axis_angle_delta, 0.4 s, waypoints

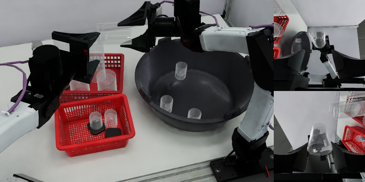R 344 -27 291, 37 93 -8, -10 -5 -99, 66. L 289 68 297, 85 -52 -7, 2 -9 100, 90. Camera -434 140 885, 67 -18 -72, -26 -97 0

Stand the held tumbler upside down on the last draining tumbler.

right position: -1.0 0.5 2.0; rotation: 0.39 -0.75 0.54 6.3; gripper: 2.4
left position: -0.2 -0.7 0.7; rotation: -0.88 -0.09 -0.47 5.1; gripper: 9.1
